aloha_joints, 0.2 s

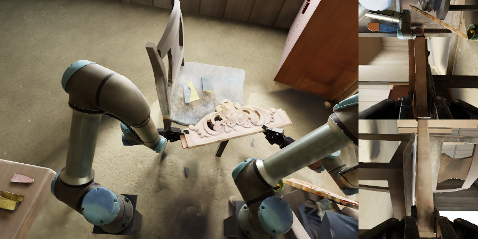R joints 23 -49 121 -73 -28 -88, 447 -400 20, 61 79 0, 0 0 100, 24. L joints 64 -51 132 -82 146 -270, 394 9 21, 14 -99 0, 0 0 -100, 23. Camera -102 36 994, 51 1 -86, 5 -100 2
[1.115, -0.893, 2.298, -1.425, 2.542, -4.711, 0.27, 0.410, -0.857, 2.116, -1.283, -0.496, -1.544, 0.27]

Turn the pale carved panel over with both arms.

[1.121, -0.883, 2.293, -1.425, 2.551, -4.709, 0.00, 0.407, -0.848, 2.120, -1.295, -0.500, -1.544, 0.00]
